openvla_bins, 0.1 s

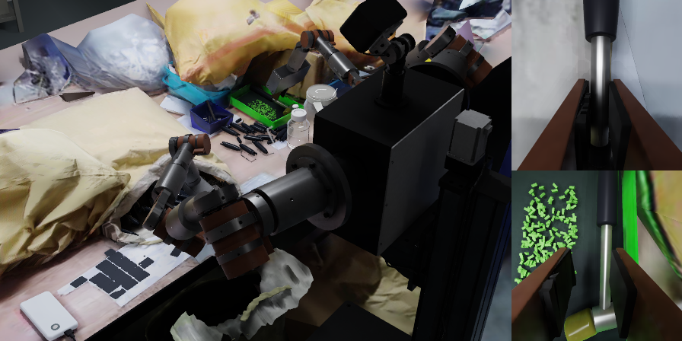R 81 -268 2577, -29 54 79, 73 -40 55, 24. L -130 119 2110, 28 63 72, 60 48 -65, 11. Base. Head 0 57. Camera 1385, 0 -80 -60

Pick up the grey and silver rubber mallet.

128 132 131 128 128 128 86 128 128 128 128 128 128 0 128 128 128 128 128
